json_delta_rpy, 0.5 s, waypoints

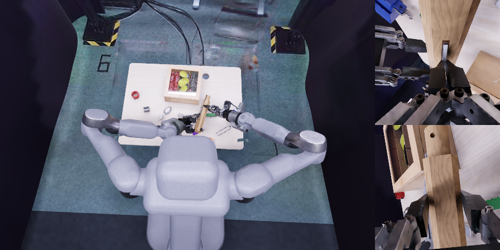R 489 -102 90, 46 70 -54, -13 -55 -83, 40. L 436 -56 107, 56 -58 -59, 23 80 -56, 4. Camera -40 0 1374, 30 1 -95, 4 -100 0

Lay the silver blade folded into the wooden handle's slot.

{"right": {"position": {"x": -0.7, "y": 0.6, "z": 0.1}, "grip": 0.00}, "left": {"position": {"x": -0.3, "y": 0.4, "z": -0.9}, "grip": 0.21}}
